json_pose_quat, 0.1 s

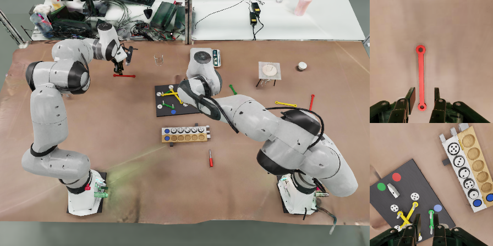R 405 15 193, 11 13 -99, -91 41 -4, 23. L 679 423 65, 1 2 -100, -100 6 0, 32. Camera -300 28 1286, 45 0 -89, 0 -100 0
{"right": {"position": [0.405, 0.015, 0.193], "rotation": [0.081, -0.542, 0.836, 0.028], "gripper": 0.023}, "left": {"position": [0.679, 0.423, 0.065], "rotation": [0.009, -0.687, 0.726, 0.005], "gripper": 0.032}}

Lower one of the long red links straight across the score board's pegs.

{"left": {"position": [0.689, 0.420, 0.053], "rotation": [0.002, -0.691, 0.723, 0.000], "gripper": 0.033}}
